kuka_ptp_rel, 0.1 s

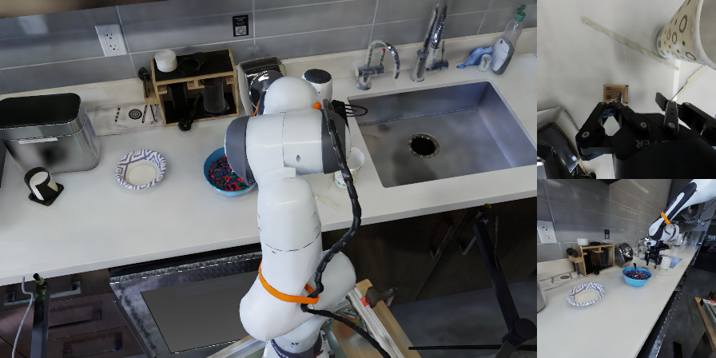R joints 5 13 -38 -130 15 143 -110, 454 -293 36, 3 -1 -100, -91 41 -3, 74. Camera -343 236 1197, 54 -27 -80, -45 -90 0

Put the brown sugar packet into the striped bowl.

PTP_REL {A1 -0.41, A2 1.06, A3 0.49, A4 1.45, A5 0.55, A6 -0.59, A7 -0.09}
GRIP(74.9)
